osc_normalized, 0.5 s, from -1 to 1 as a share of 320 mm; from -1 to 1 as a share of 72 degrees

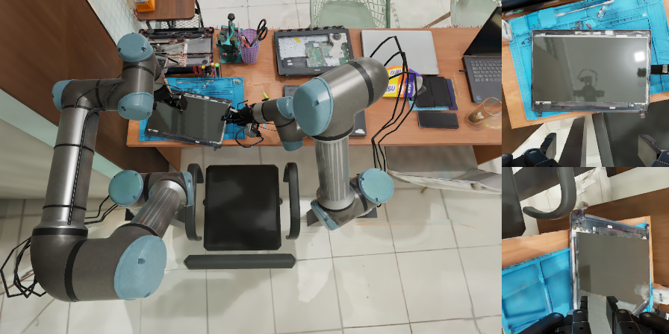R 320 98 51, 17 75 -64, 13 62 77, 24. L 261 276 251, 0 0 -100, -21 -98 0, 87. Camera -208 4 1136, 29 0 -96, -1 -100 0

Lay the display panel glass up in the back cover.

[-0.010, -0.041, 0.080, -0.003, 0.001, 0.000, 0.07, 0.000, 0.000, 0.000, 0.000, 0.000, 0.000, -0.99]
